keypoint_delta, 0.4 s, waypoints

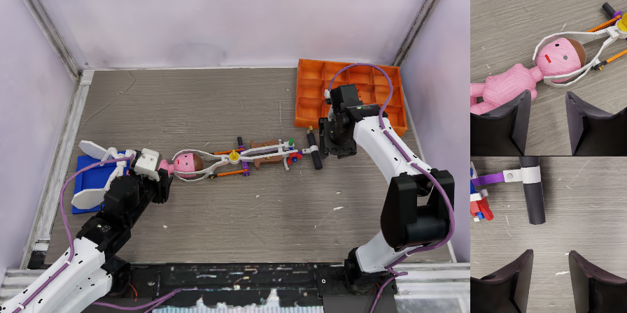R 255 855 490, 0 93 36, 100 -1 2, 39. L -206 833 416, 31 34 89, 94 0 -33, 37. Camera 962, -1 87 49, 100 2 0

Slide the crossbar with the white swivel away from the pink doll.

R513498467490447582499449583 L500500500504500498496500502
